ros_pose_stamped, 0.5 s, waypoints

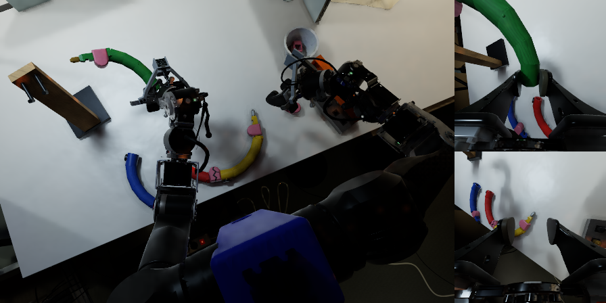R 291 -219 147, 37 53 -76, 37 -84 -41, 58. L 417 65 146, 55 28 -79, -6 -93 -37, 30. Camera 93 12 919, 14 -6 -99, -41 -91 0
right_pose: {position: {x: 0.2912, y: -0.2189, z: 0.1468}, orientation: {x: -0.929, y: -0.134, z: -0.237, w: 0.252}}
right_gripper: {position: 0.0575}
left_pose: {position: {x: 0.4173, y: 0.0653, z: 0.1459}, orientation: {x: -0.942, y: 0.080, z: -0.278, w: 0.171}}
left_gripper: {position: 0.0299}

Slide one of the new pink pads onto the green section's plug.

right_pose: {position: {x: 0.2915, y: -0.2191, z: 0.1469}, orientation: {x: -0.928, y: -0.133, z: -0.238, w: 0.252}}
right_gripper: {position: 0.0574}
left_pose: {position: {x: 0.3509, y: 0.0188, z: 0.0479}, orientation: {x: -0.990, y: -0.033, z: -0.136, w: 0.014}}
left_gripper: {position: 0.0000}
